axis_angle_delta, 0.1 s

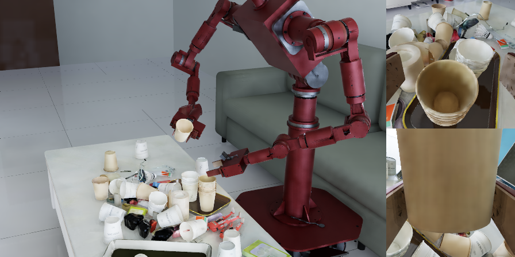R 389 -32 267, 58 81 -10, 76 -50 41, 56. L 322 162 186, 69 -60 -41, -63 -77 6, 73. Camera 964 1673 955, -33 -88 -34, -94 35 0

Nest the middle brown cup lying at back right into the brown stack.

right position: 0.0 0.0 0.0; rotation: 0.08 0.48 -0.88 0.1; gripper: 5.4
left position: 0.0 -0.3 0.2; rotation: -0.90 -0.12 0.41 0.4; gripper: 7.4
